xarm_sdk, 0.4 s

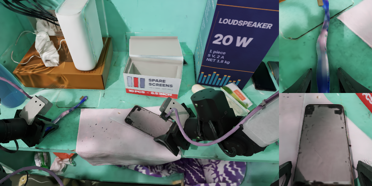R 207 -74 19, 38 66 -65, 87 -50 1, 88. L 225 287 14, 54 -43 -72, -60 -80 3, 34. Camera -76 3 532, 64 0 -77, 0 -100 0
right.set_servo_cartesian([207.4, -73.5, 19.0, 179.5, -49.6, 60.5])
right.set_gripper_position(839)
left.set_servo_cartesian([225.0, 286.8, 14.1, 177.9, -43.9, -35.3])
left.set_gripper_position(324)

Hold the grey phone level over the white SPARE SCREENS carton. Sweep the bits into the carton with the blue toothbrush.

right.set_servo_cartesian([203.7, -77.0, 30.9, 181.1, -47.7, 59.4])
right.set_gripper_position(850)
left.set_servo_cartesian([224.3, 286.6, 31.6, 178.1, -44.2, -35.7])
left.set_gripper_position(327)
